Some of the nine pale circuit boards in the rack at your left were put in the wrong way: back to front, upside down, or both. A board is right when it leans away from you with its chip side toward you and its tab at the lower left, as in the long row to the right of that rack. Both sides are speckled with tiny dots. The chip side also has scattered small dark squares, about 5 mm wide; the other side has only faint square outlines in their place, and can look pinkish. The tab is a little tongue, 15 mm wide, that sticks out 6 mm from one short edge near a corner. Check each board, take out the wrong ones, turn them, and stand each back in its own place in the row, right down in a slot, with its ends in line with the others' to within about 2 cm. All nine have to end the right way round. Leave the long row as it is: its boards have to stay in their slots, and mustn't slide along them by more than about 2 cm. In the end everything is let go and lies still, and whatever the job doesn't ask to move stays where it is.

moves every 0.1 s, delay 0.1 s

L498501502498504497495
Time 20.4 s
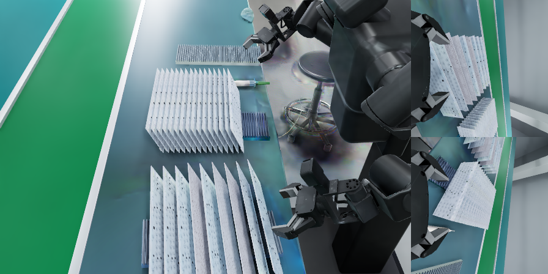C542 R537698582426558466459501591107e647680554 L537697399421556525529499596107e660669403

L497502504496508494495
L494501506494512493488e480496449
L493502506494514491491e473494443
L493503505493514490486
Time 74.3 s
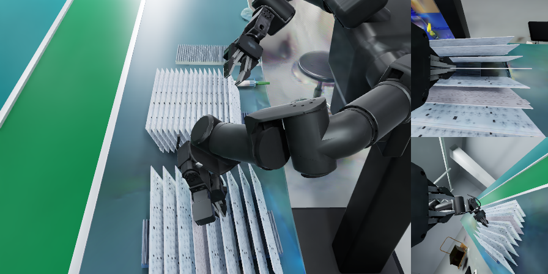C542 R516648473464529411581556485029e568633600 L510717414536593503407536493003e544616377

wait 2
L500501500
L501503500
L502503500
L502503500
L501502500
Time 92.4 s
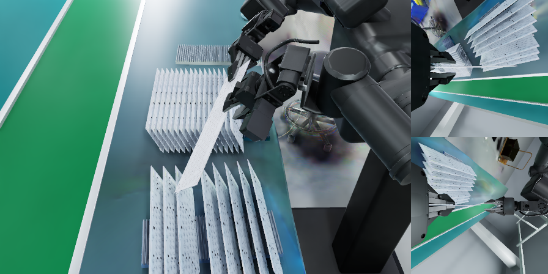C542 R516649473463530412419444514003e571646598 L513642431454577545419443515023e592614348

hold
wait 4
L496509505
L492516509
L493518509
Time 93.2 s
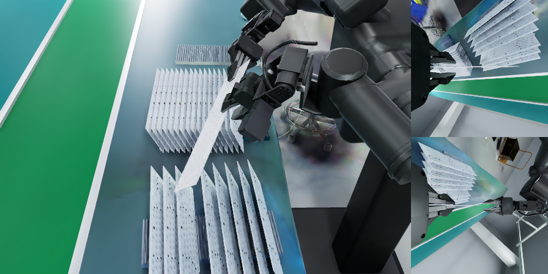C542 R516649473463530412419443514003e571646598 L511645433454577544419443514023e591613348

L496511505
L497508504501501499493
L495508505501501500493
L495508504501500500495
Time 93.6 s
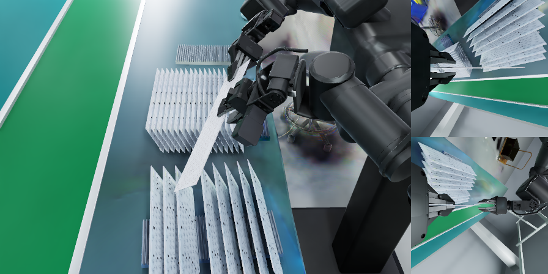C542 R516649473463530412419443514003e571646598 L509649435455577545419443515018e589612349

L497507504
L498505503
L499504503
L498503503500501500492
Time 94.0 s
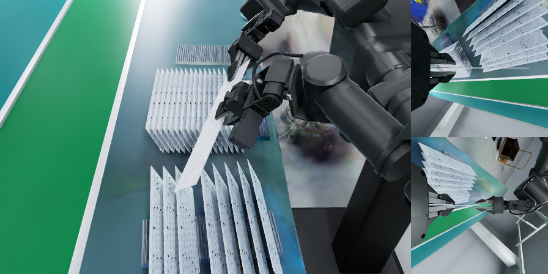C542 R516649473463530412419443514003e571646598 L508651436454577546419443514017e587611349

L498503503500501500492
L497503502500500500495
L498502502
L499501501500500501491
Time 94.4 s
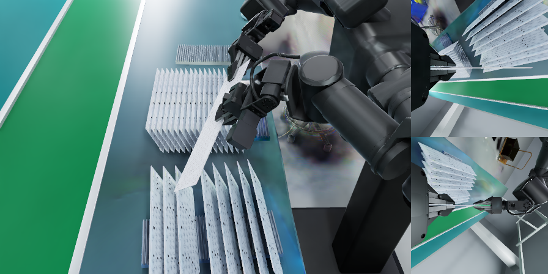C542 R516649473463530412419443514003e571646598 L507652437455577546419444515009e586610350

L500500501500500501491
L500500500
hold
hold
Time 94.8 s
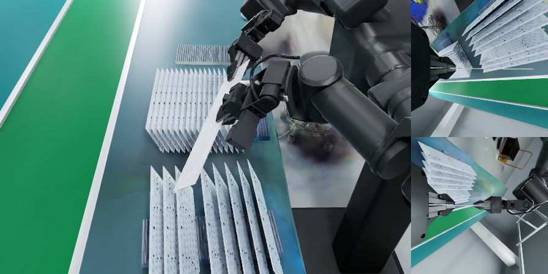C542 R516648473463530412419443515003e571646598 L507653437455577546419443515003e586610350

hold
R501500500500500499528
R501500500500500499528
R500500501500501500522
R499500501500501500506
hold
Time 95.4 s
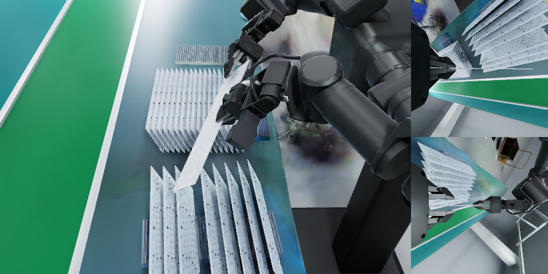C542 R516648473463530412419444515029e571646598 L507653437455577546419443515003e587611349

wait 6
L495504489
L490508477
L487512469
L487514468500499498498
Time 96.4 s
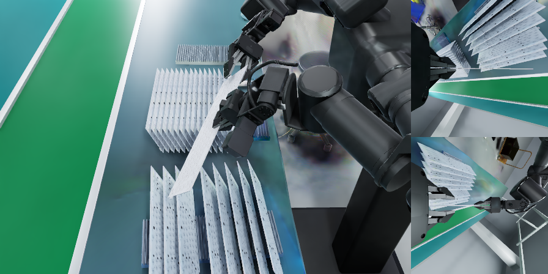C542 R516648473463530412419444515029e571646598 L504654431454576545420442515003e589615348

L487514469500498497499
L487518475496496492499
L487522480493493488499
L489523487491492486499
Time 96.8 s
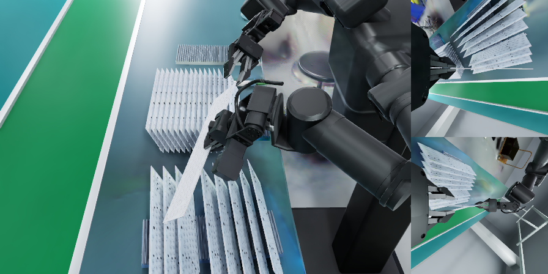C542 R516648473463530412419444515029e571646598 L498661419459583539414451513003e588616349

L491522492491492485498
L491521495490493485498
L491520494490493486498e462481519
L491519494491493486498e463487521
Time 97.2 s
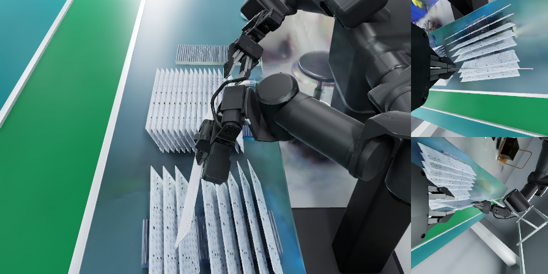C542 R516648473463530412419444515029e571646598 L495670415475594523404472508003e574605355

L491520496492492486498
L491520496491492486498
L492520496491492485498
L492522496491493485498
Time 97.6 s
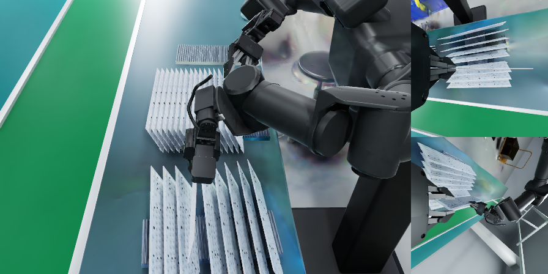C542 R516648473463530412419444515029e571646598 L492678414490599511400490500003e562601364

L491524495491493485499
L494531496494495485498
L495536498498497486498
L498535498499498487499
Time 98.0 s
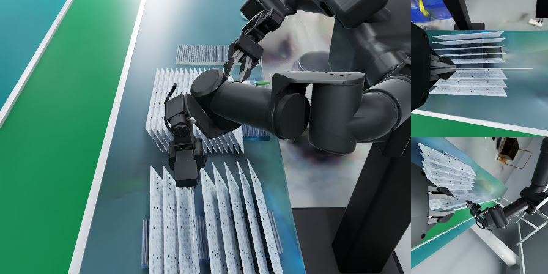C542 R516648473463530412419444515029e571646598 L489688412510599502401510493003e549601375

L498534499500499488499
L498536500501500488499
L499536499501500488499
L500524498500499492498
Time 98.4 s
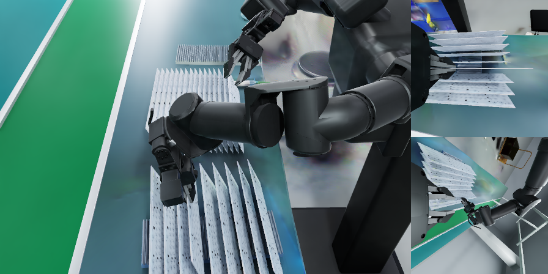C542 R516648473463530412419444515029e571646598 L488703412529596503405529493003e541610383

L502519499500499496498
L504518501500500497499
L505518502500500496498
L504515501500500497499
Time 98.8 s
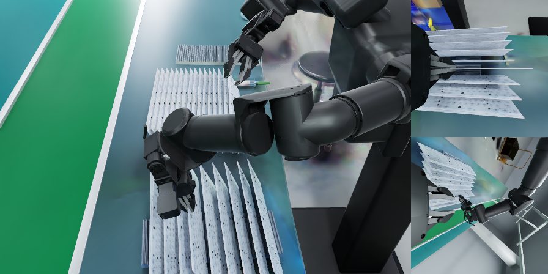C542 R516648473463530412419444515029e571646598 L489709412533594503406533492003e538615386

L503512500
L503510500500500498498
L503507501e496500507
L503506501e497498506
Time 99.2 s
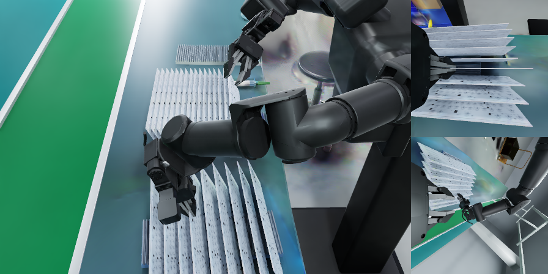C542 R516648473463530412419444515029e571646598 L490715412536593503407536492003e537618387

L501504499
L501503500
L502503501
L502503501
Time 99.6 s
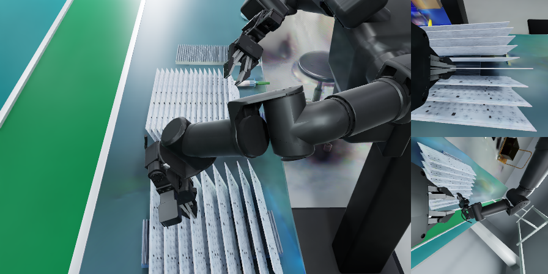C542 R516648473463530412419444515029e571646598 L490716412535594503407535492003e536618388

L502503501
L502503501
L502501501
hold
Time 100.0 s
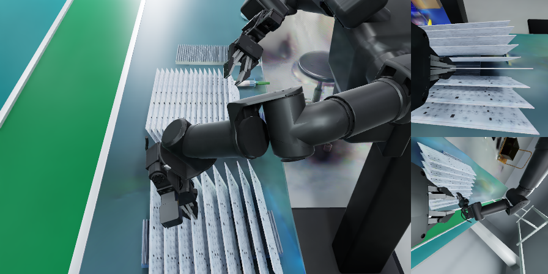C542 R516648473463530412419444515029e571646598 L491717412535594503407535492003e536619388

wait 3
L501501500
L502502500
L502503500
L502503500
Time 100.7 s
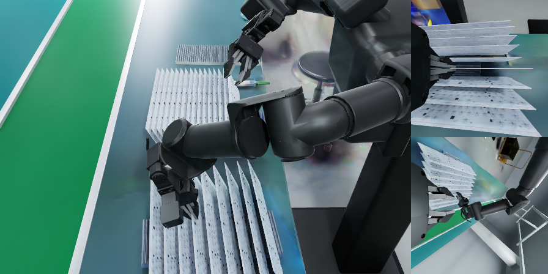C542 R516648473463530412419444515029e571646598 L491717412535593503407536492003e536619388

L502503500
L502502500
hold
hold
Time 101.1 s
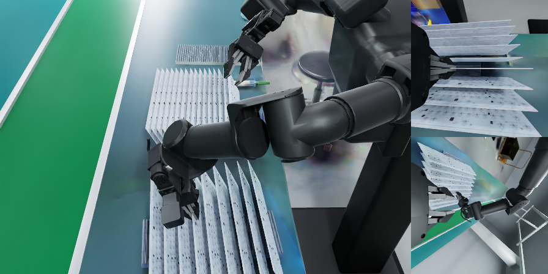C542 R516648473463530412419444515029e571646598 L492718412536593503407536492003e536619388

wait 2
L501502500
L501504500
L501504500
L501503500
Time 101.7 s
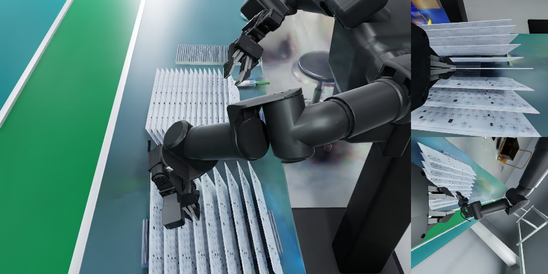C542 R516648473463530412419444515029e571646598 L492719412536593503407536492003e536619388

L500502500
L501502500
L501503500
L501504500
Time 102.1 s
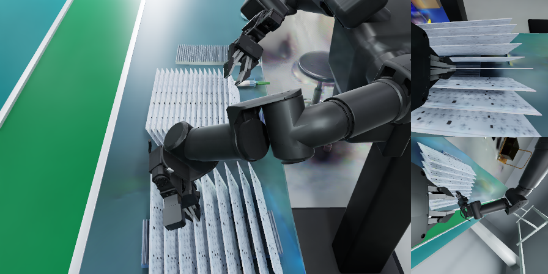C542 R516648473463530412419444515029e571646598 L492720412536593503407536492003e536620388

L501503500
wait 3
L500501501
L500503501
L500502501500500499514
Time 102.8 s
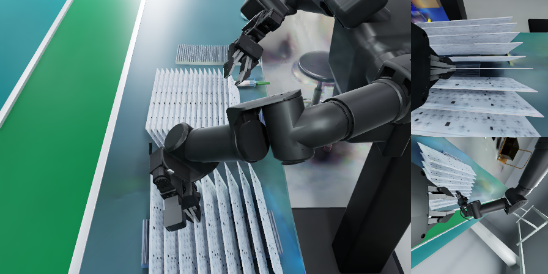C542 R516648473463530412419444515029e571646598 L493721412536593503407536492003e536620388

L500501501500500499508
L495489500501500500513
L489478499501500500507
L484465498500500501508
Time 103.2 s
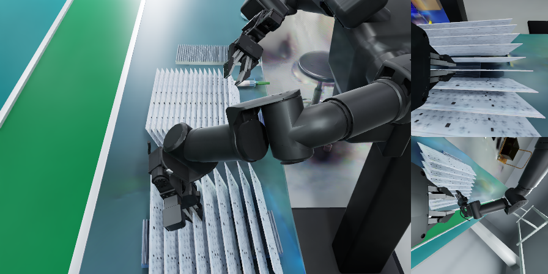C542 R516648473463530412419444515029e571646598 L492717412538593504408538492015e536619389

L483459499500500501505
L487457500
L491459500
L496475500e502480502
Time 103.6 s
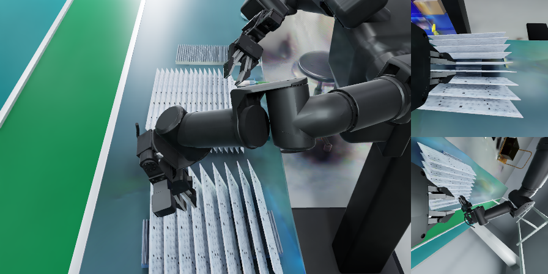C542 R516648473463530412419444515029e571646598 L488702412538593504408538492020e537612389

L497491499e501489503
L499499498
hold
hold
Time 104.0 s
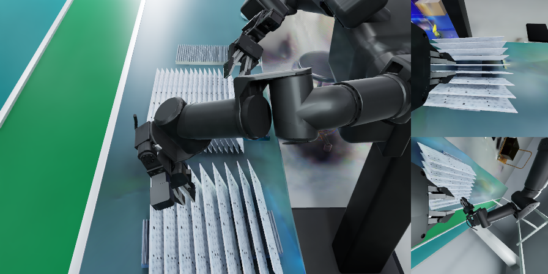C542 R516648473463530412419444515029e571646598 L487699412537593504408537492020e537609389

hold
hold
hold
hold
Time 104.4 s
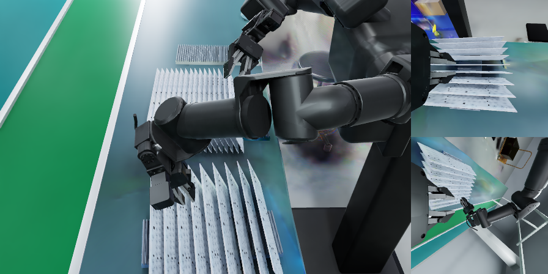C542 R516648473463530412419444515029e571646598 L487699412537593504407537492020e537609389

hold
hold
hold
hold
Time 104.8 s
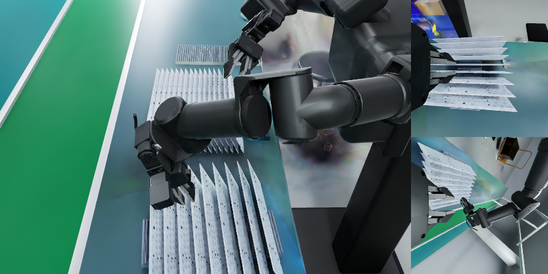C542 R516648473463530412419444515029e571646598 L487699412537593504407537492020e537609389

hold
hold
hold
hold
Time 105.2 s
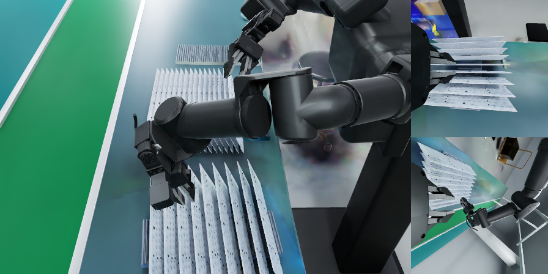C542 R516648473463530412419444515029e571646598 L487699412537593504407537492020e537609389

done
